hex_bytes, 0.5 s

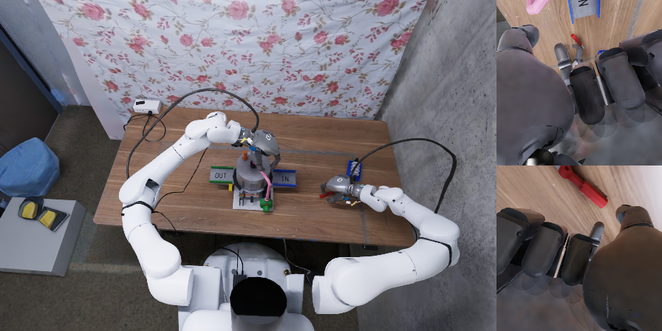R 392 1201 551, 0 100 1, 37 1 -93, 22, tips -57 -147 228, -55 -177 229, -21 -142 134, -1 -145 130, 17 -145 120. L 97 945 554, -3 100 -3, 88 4 48, 23, tips -76 150 215, -74 183 215, -35 150 115, -15 151 116, 7 157 113. Camera 1264, 2 86 51, 100 -2 0

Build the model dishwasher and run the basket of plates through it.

832730908800800800BB7800800800800800800800800800800800800800800800800800800800800800BB9800800800800800800800800800800800800800800800
